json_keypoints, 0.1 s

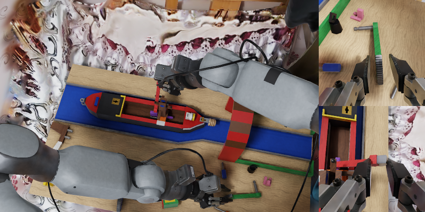R 626 71 287, 33 45 -83, 94 -16 29, 22. L 313 -139 176, 1 -78 -63, -98 -14 15, 26. Camera 106 59 1290, 40 1 -92, 3 -100 0
{"right": {"points": [586.6, 17.0, 386.6, 606.6, 74.0, 280.9, 646.0, 67.3, 293.0]}, "left": {"points": [311.2, -45.7, 251.3, 290.2, -142.5, 179.7, 335.6, -135.9, 172.6]}}

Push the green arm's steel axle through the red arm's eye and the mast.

{"right": {"points": [586.5, 16.9, 386.6, 616.9, 72.1, 284.0, 635.8, 68.9, 289.8]}, "left": {"points": [311.4, -50.1, 249.8, 293.2, -146.7, 177.9, 333.0, -141.0, 171.7]}}
